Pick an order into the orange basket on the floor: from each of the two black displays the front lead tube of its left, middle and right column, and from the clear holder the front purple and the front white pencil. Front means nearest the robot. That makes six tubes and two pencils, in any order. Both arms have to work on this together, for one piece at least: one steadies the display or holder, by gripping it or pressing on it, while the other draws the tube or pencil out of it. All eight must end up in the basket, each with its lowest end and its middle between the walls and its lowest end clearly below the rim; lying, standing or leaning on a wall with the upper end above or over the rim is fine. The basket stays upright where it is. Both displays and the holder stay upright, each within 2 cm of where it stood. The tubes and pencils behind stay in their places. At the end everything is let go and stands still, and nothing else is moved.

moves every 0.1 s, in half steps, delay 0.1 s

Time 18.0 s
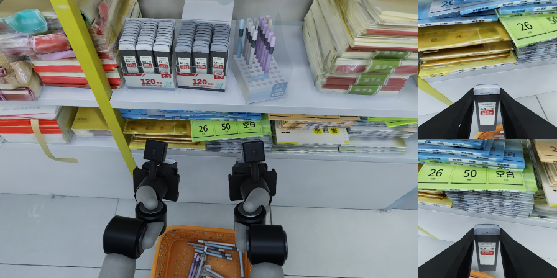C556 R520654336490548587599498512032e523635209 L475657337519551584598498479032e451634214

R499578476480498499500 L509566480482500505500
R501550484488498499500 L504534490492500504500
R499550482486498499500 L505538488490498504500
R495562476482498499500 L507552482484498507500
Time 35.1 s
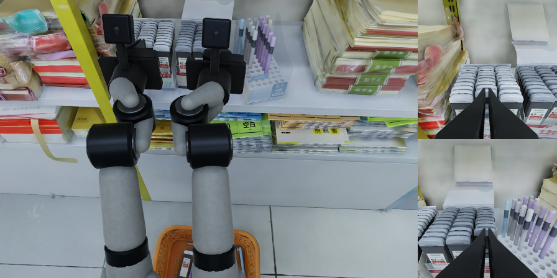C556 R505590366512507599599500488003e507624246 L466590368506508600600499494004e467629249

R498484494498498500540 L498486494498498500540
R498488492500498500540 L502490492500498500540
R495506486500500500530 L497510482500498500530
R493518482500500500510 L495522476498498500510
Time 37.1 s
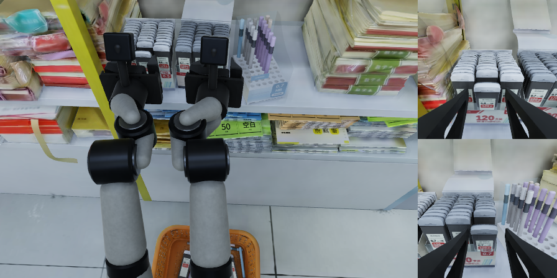C556 R504596363512508599599499488047e506629242 L466596364505510599600499496047e466634245

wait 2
R496504502506498500500 L502504504506500500500
R494508506512498499500 L502508508512500499500
R496512506508500500500 L500512506508500500500
R500518504 L502516504
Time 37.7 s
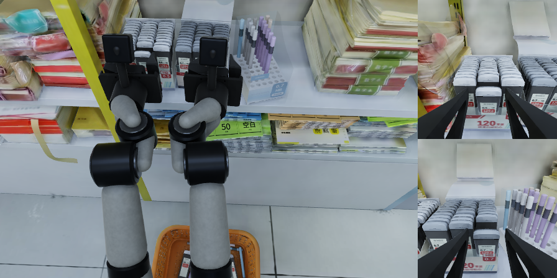C556 R503595364512502599599500488047e506630242 L465595365504504600600500496047e466635244

R502508500498500498479 L502506502500502500479
R504504500500500498479 L504504502500502500479
R502504500500500500490 L504504502498502500490
R502504500500500500495 L504502502500502500495
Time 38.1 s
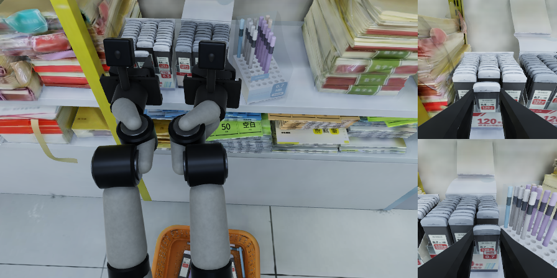C556 R503596364511502599599499489032e506630241 L465596365504504600600500496032e466635244

R502504500498500500495 L502504502500502500495
R502504500498502500495 L502506502498500500495
R502474496500500500505 L502476498498500500505
R500444492 L500446494
R497406482 L499402484
R495370474 L501370476
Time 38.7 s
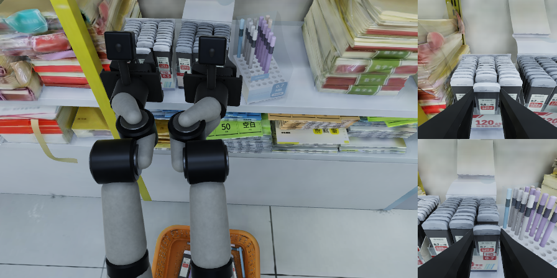C556 R503592363511505599599499489032e506629243 L466592364505507600600500495032e466633246

R495408480 L499406482
R494460492 L502460492
R500506502 L498504500
R500512502 L496512502
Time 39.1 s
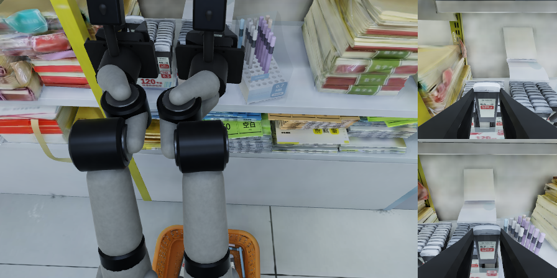C556 R502575359511501599599500489032e504623246 L467575361505503600600500495032e467626250

R500508502 L496504500
R500506502 L496504498
R500504502
hold
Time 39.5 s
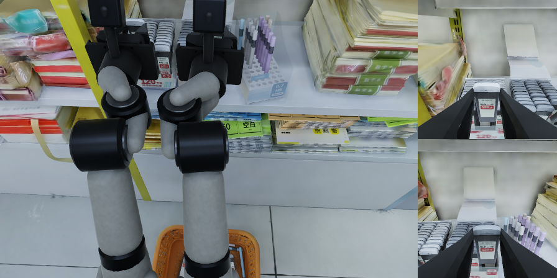C556 R502576359510502599599500490032e504623245 L467576362505504600600500495032e467627250

hold
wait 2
R499498470 L499496470
R497496440 L497494440
R498494454 L500498458
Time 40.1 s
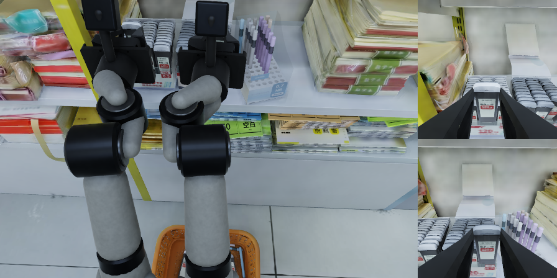C556 R502577356510503599599500490032e505625245 L466576358505505600600499495032e466628249

R518514465496494500500 L507524468494506500500
R538534456490486500500 L516548459488512503500
R542538446490480500500 L522554449488516503500
R523526469494486500500 L517536469492512502500
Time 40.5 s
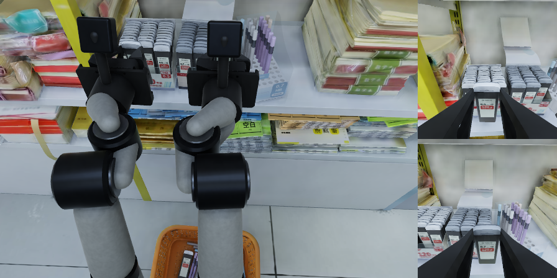C556 R506580347503507600600499497032e509631242 L467580349509509599600500491032e464633246

R517536477494490498500 L511544483492508500500
R517554475492488500500 L513560483490508500500
R527568471488488501500 L517576479488508503500
R519548483492492500500 L509556488490506502500
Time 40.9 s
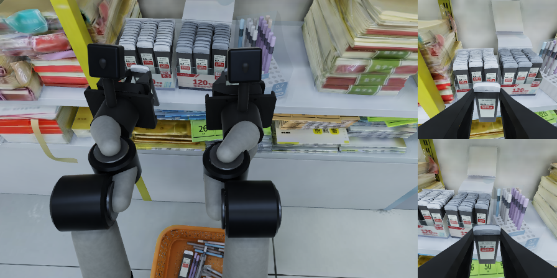C556 R510588342495513599600499506032e516638238 L469590344515515598599500485032e461639241

R512544491494496498500 L508552494492504500500
R504558494494496500500 L508556496494502500500
R508570494492496500500 L510574498492502502500
R506554496494498500500 L506556500492502502500
